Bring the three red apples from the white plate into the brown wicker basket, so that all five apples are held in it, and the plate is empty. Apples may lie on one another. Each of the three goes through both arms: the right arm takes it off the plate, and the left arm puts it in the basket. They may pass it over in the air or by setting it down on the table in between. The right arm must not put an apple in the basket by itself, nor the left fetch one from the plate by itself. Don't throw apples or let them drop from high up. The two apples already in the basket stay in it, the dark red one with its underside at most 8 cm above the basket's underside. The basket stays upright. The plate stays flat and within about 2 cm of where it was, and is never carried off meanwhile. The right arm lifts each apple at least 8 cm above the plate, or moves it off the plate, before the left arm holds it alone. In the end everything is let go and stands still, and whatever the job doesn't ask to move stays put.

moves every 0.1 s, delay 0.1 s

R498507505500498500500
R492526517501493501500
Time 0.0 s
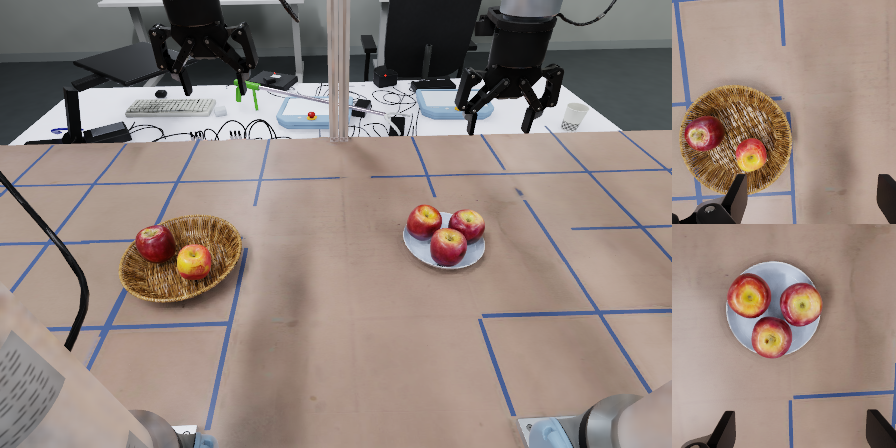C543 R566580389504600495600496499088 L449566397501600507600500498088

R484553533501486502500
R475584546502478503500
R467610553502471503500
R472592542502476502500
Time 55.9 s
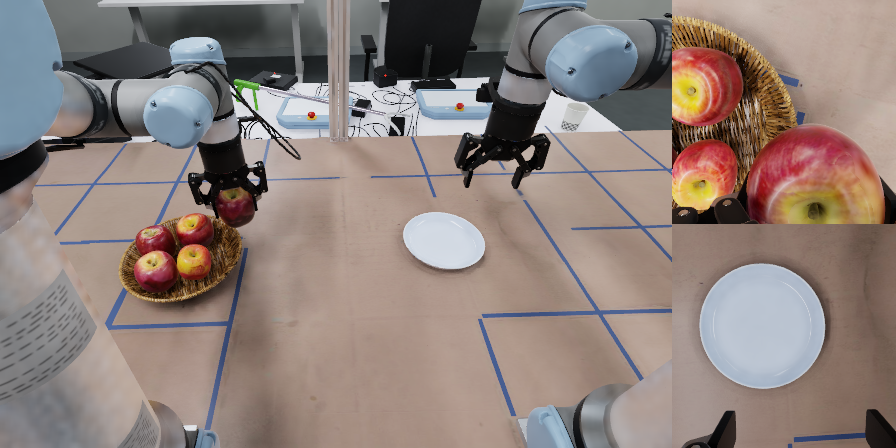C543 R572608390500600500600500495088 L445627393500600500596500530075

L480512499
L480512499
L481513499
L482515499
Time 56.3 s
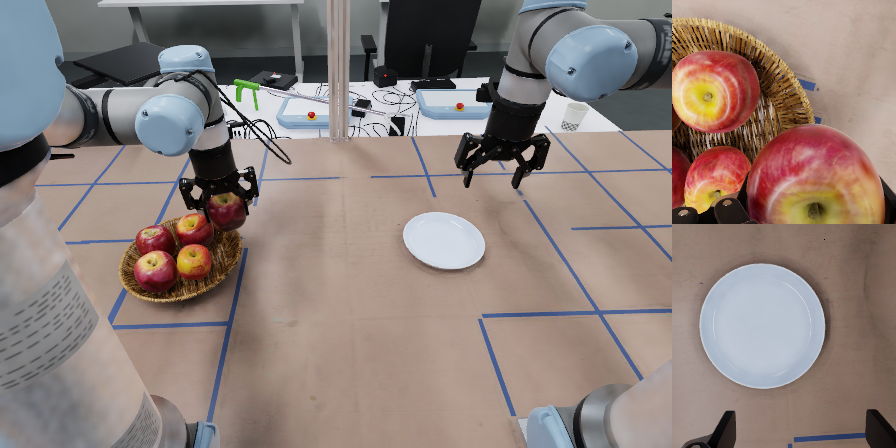C543 R572608390500600500600500495088 L440629393500600500596500530075

L483517499
L486519500
L488520500
L492522500
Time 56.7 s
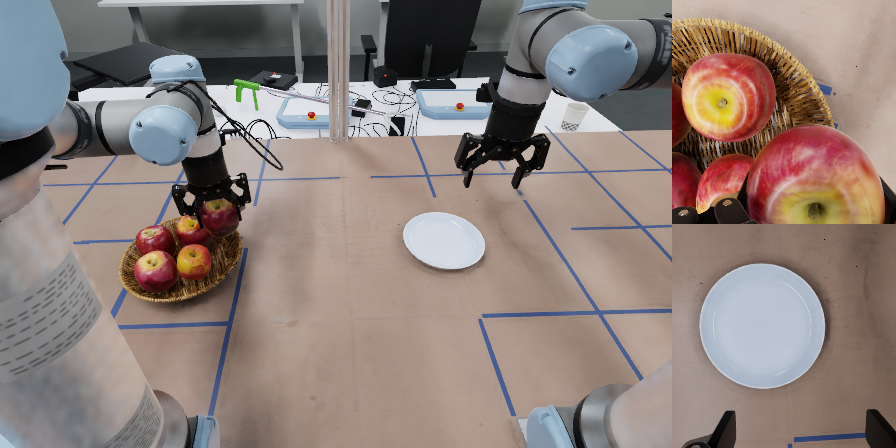C543 R572608390500600500600500495088 L436633392500600500596500530075

L494523500
L497521500
L498519500
L499515500
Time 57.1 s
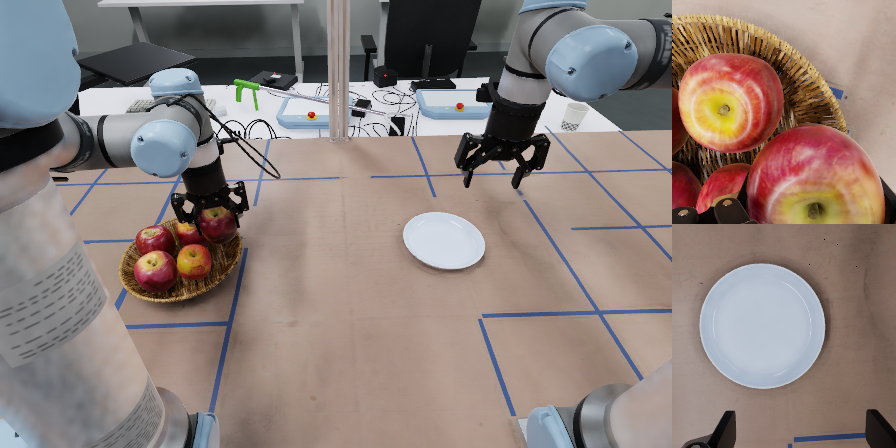C543 R572608390500600500600500495088 L435638392500600500596500530075

L500512500
L500508501500500500514
L500505501500500500513
L500503501500500500513
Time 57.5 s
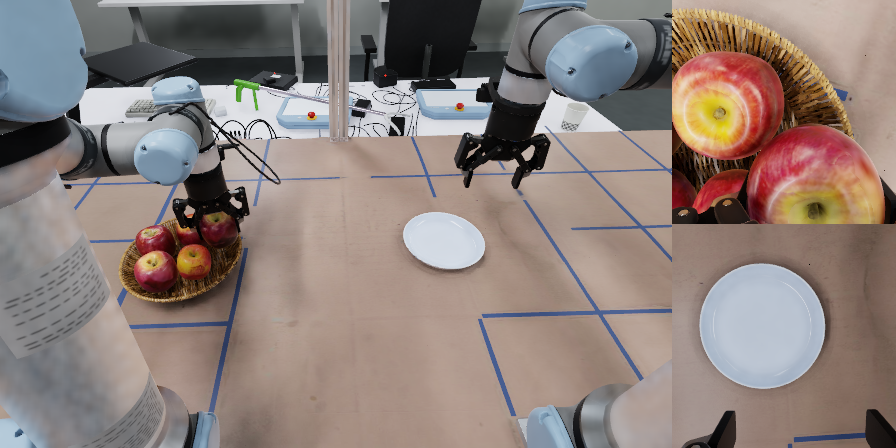C543 R572608390500600500600500495088 L435641392500600500596500530075

L500501501500500500513
L500497500500500500510
L501494500
L501482500
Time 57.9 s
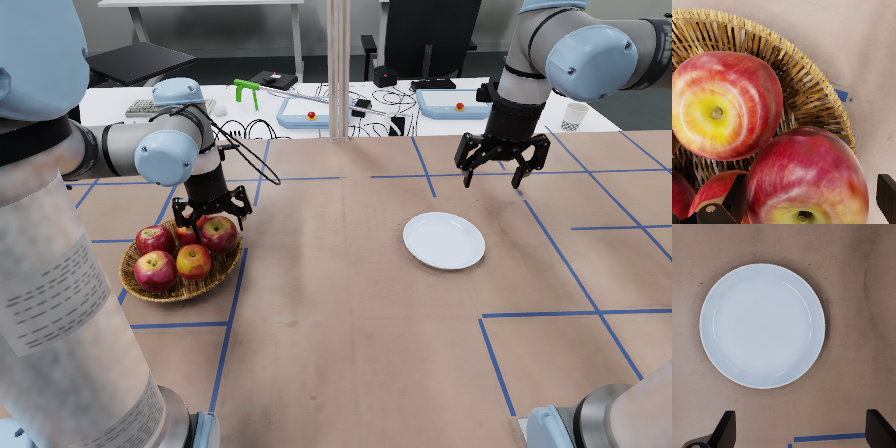C543 R572608390500600500600500495088 L435641392500600500596500530088

L500471500
L500458490
L499449479
L498446465
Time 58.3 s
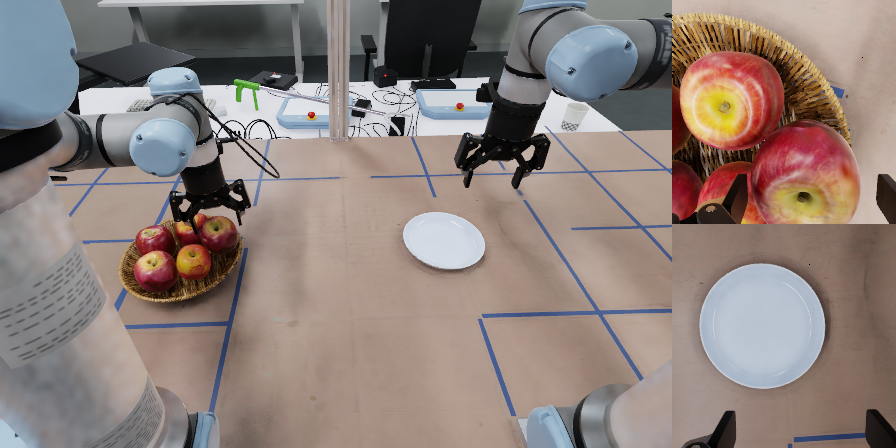C543 R572608390500600500600500495088 L435634391500600500596500530088

L497445455
L497450451
L497454451
L498463459
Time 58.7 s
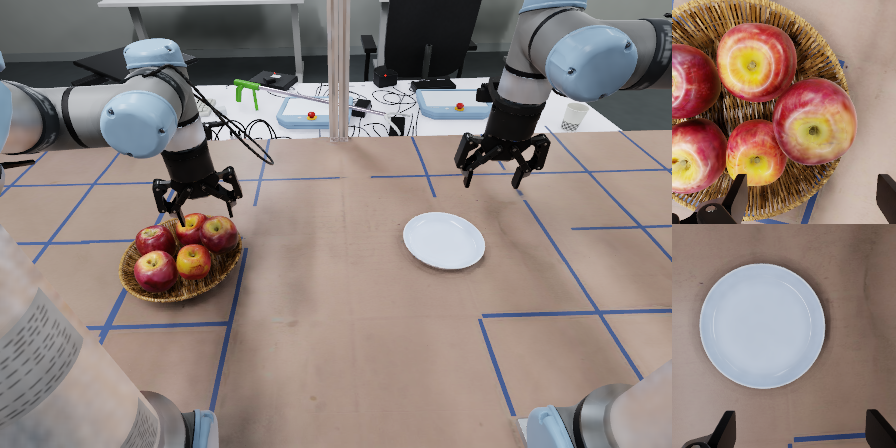C543 R572608390500600500600500495088 L434622382500600500596500530088

L498471467
L499481477
L500489486
L500494492
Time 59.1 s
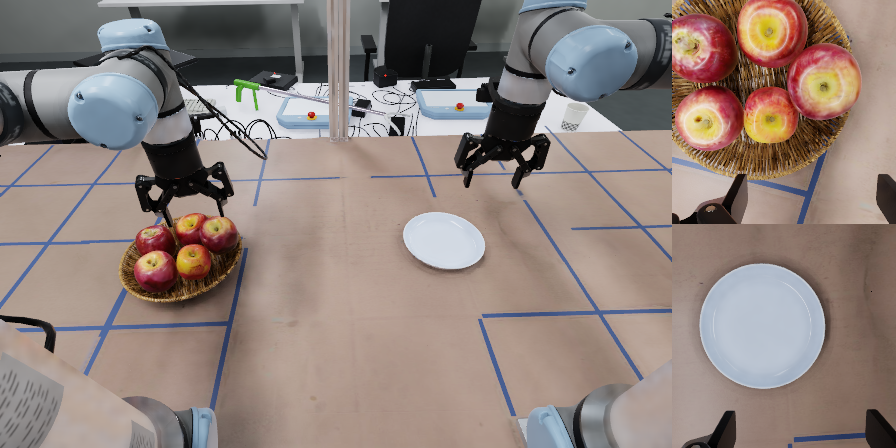C543 R572608390500600500600500495088 L434615374500600500596500530088

L500497496
L500498498
hold
hold
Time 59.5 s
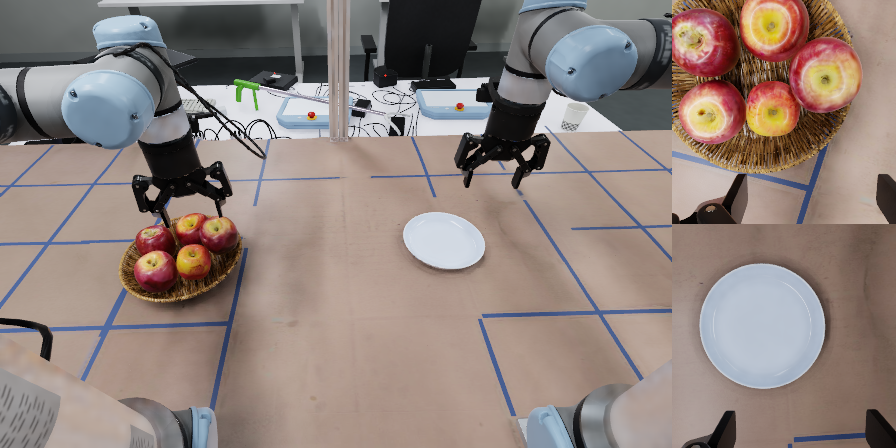C543 R572608390500600500600500495088 L434614373500600500596500530088

hold
hold
hold
hold
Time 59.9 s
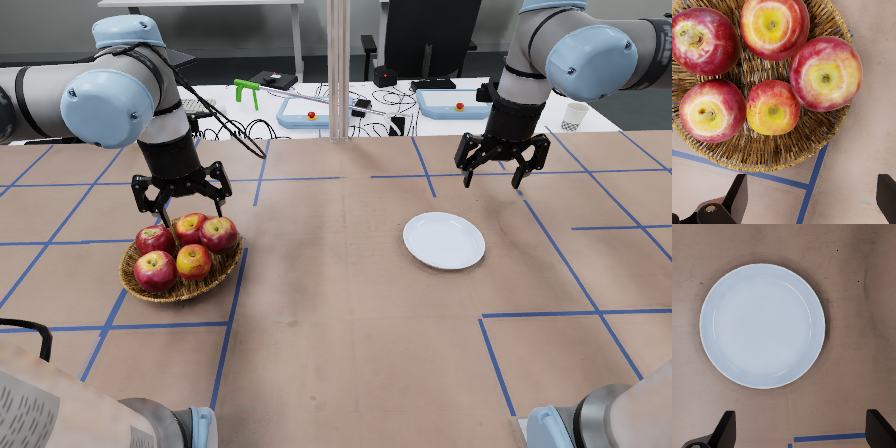C543 R572608390500600500600500495088 L434613372500600500596500530088

hold
hold
hold
hold
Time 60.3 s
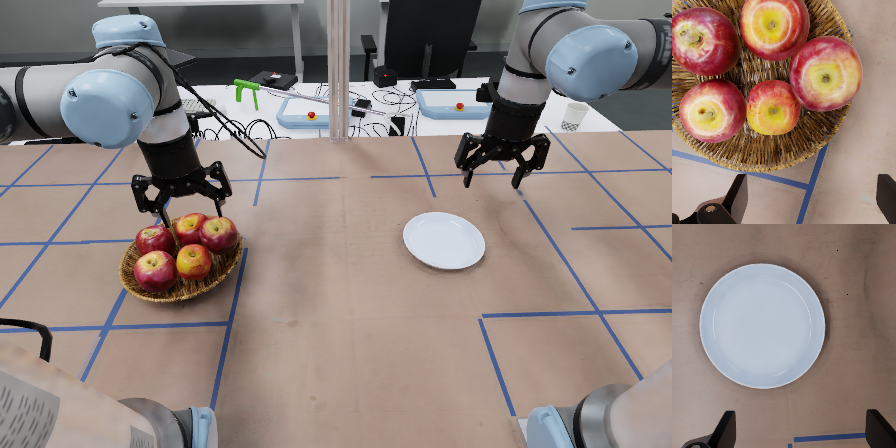C543 R572608390500600500600500495088 L434613372500600500596500530088

hold
hold
hold
hold
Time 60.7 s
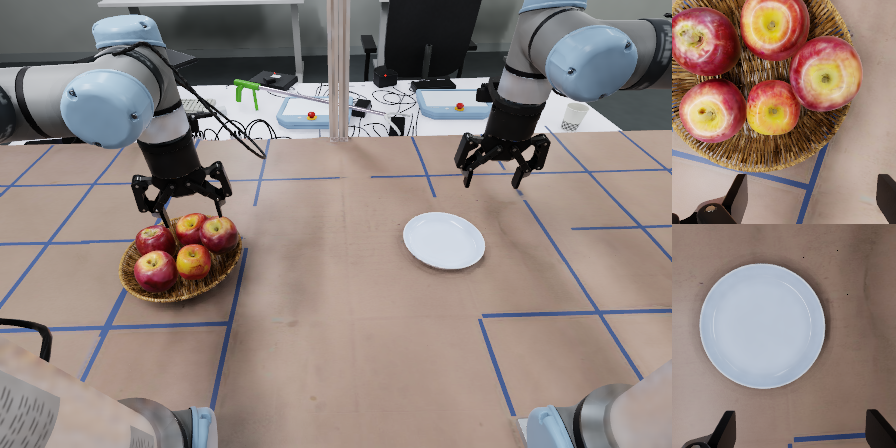C543 R572608390500600500600500495088 L434613372500600500596500530088

done
